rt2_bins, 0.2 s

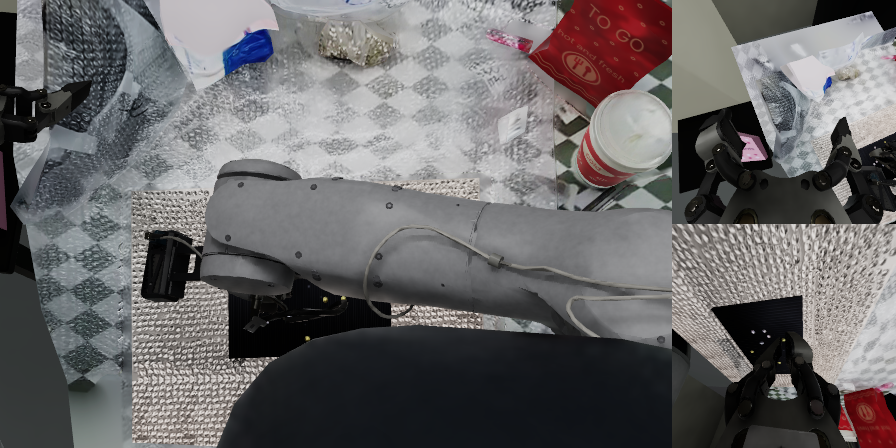R 305 116 46, -3 0 -100, 100 0 -3, 5. L 458 355 235, 80 -20 -57, -26 -97 -2, 121. Camera 169 37 1024, 20 2 -98, 10 -100 0

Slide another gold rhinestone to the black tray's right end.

0 128 128 128 128 128 128 247 128 128 128 128 128 128 0
